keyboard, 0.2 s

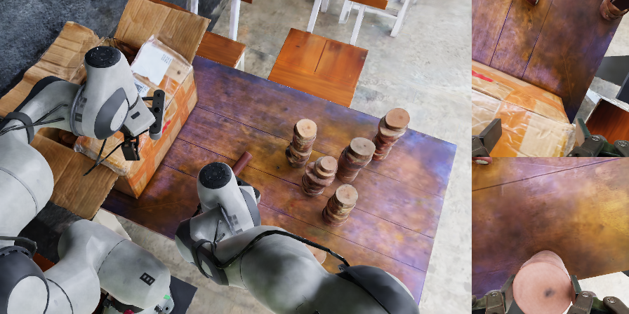R -35 1164 393, 4 100 0, 81 -3 -58, 64. L -259 1006 572, 0 100 -1, -1 -1 -100, 88. Camera 1269, 0 88 47, 100 0 0

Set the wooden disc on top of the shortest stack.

R> x40 L> x1
